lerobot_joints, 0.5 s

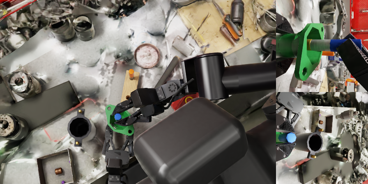R joints -18 -49 57 -136 -27 45 15, 257 54 179, 15 75 -64, 98 -19 0, 23. L joints 30 20 -26 -83 0 -34 -1, 258 52 51, 81 -53 -24, -54 -84 0, 50. Camera 99 71 1203, 19 -11 -98, -49 -87 0
{"right_j1.pos": -18.4, "right_j2.pos": -48.8, "right_j3.pos": 56.7, "right_j4.pos": -136.5, "right_j5.pos": -27.0, "right_j6.pos": 44.9, "right_j7.pos": 15.1, "right_grip.pos": 22, "left_j1.pos": 29.6, "left_j2.pos": 20.0, "left_j3.pos": -25.7, "left_j4.pos": -82.6, "left_j5.pos": -0.2, "left_j6.pos": -34.0, "left_j7.pos": -0.6, "left_grip.pos": 48}

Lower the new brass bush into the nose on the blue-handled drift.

{"right_j1.pos": -17.8, "right_j2.pos": -49.0, "right_j3.pos": 57.6, "right_j4.pos": -134.9, "right_j5.pos": -25.8, "right_j6.pos": 43.1, "right_j7.pos": 15.4, "right_grip.pos": 0, "left_j1.pos": 29.6, "left_j2.pos": 20.0, "left_j3.pos": -25.7, "left_j4.pos": -82.6, "left_j5.pos": -0.2, "left_j6.pos": -34.0, "left_j7.pos": -0.6, "left_grip.pos": 7}
